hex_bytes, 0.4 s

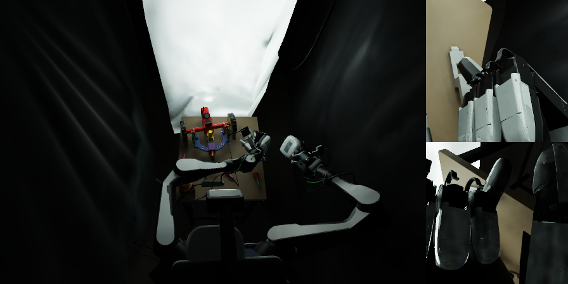R 405 1062 534, 1 100 0, 54 -1 -84, 27, tips 49 96 61, 51 44 66, 27 74 -2, 39 71 -18, 48 69 -36. L 191 1096 637, -34 79 52, 88 6 48, 38, tips 32 -111 65, 36 -39 73, 25 -74 9, 40 -72 -4, 57 -69 -15. Camera 1163, 1 87 49, 100 -1 0

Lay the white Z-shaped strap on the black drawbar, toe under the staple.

800800800800800800A9F80080080080080080080080080080080080080080080072697F884800800800A45800800800800800800800800800800800800800800800
